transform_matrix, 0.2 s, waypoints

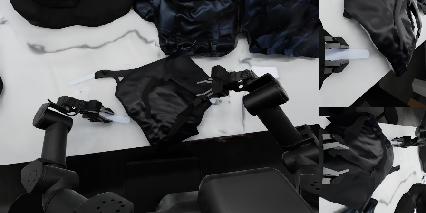R 423 -107 170, 10 61 -78, 98 -18 -1, 50. L 351 302 19, -18 -70 -70, -97 23 1, 29. Camera 168 166 955, 23 -11 -97, -7 -99 10
right matrix: 0.143 0.984 0.103 0.423 0.771 -0.176 0.612 -0.107 0.621 -0.008 -0.784 0.170; gripper: 0.050
left matrix: -0.153 -0.973 -0.176 0.351 -0.679 0.232 -0.696 0.302 0.718 0.013 -0.696 0.019; gripper: 0.029

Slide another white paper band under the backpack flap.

right matrix: 0.143 0.984 0.103 0.424 0.771 -0.176 0.612 -0.104 0.621 -0.008 -0.784 0.171; gripper: 0.051
left matrix: -0.154 -0.972 -0.175 0.349 -0.682 0.233 -0.693 0.311 0.715 0.012 -0.699 0.053; gripper: 0.026
